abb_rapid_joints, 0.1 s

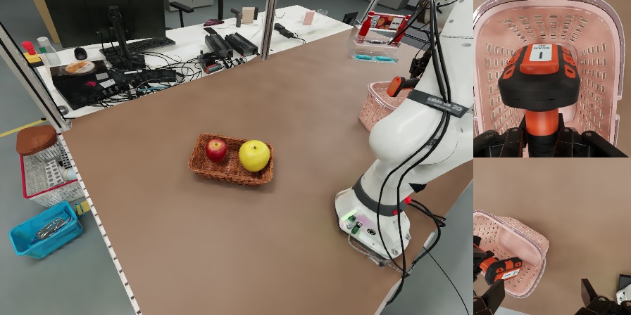R joints 19 -48 10 -150 27 103 19, 231 -289 370, -12 31 -94, -3 -95 -31, 88. L joints -32 19 -45 -112 17 124 35, 178 -46 212, 0 1 -100, -87 50 1, 34. Camera 2 1096 671, 48 -46 -75, -63 -77 8
T_ROB_R: MoveAbsJ [19.0,-48.3,10.1,-150.3,26.8,103.2,19.1], vmax, fine, tool0;
T_ROB_R: g_MoveTo 88.4;
T_ROB_L: MoveAbsJ [-31.5,19.1,-44.9,-111.9,16.8,123.6,35.3], vmax, fine, tool0;
T_ROB_L: g_MoveTo 34.1;

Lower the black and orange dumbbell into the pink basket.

T_ROB_L: MoveAbsJ [-32.9,23.5,-43.0,-114.3,21.3,129.9,32.1], vmax, fine, tool0;
T_ROB_L: g_MoveTo 0.2;
